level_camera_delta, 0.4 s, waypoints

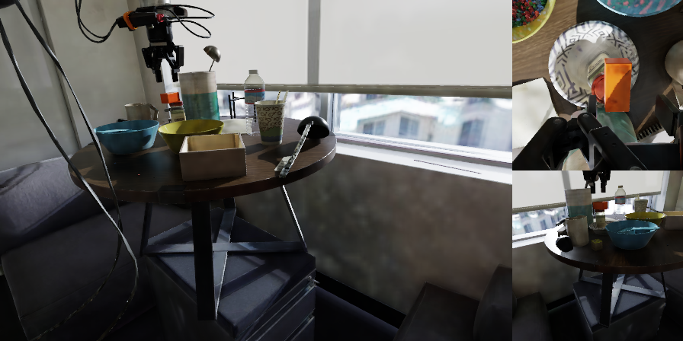R -283 47 945, 0 100 0, -93 0 37, 60. Camera 227, -2 36 93, 100 5 0

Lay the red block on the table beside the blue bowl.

R501551498500499500501
